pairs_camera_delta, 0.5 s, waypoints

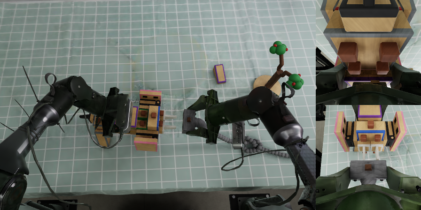R 96 46 736, -64 23 73, 9 -93 37, 63. L -93 44 790, 52 36 78, 8 -92 37, 63. Camera 856, 0 -38 -93

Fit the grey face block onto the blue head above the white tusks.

R: position x=-32 y=-10 z=-2 rotation rx=-0.6 ry=+0.0 rz=-0.4 grip=-41 | L: position x=-7 y=+12 z=+15 rotation rx=-2.0 ry=-1.9 rz=+1.9 grip=-41
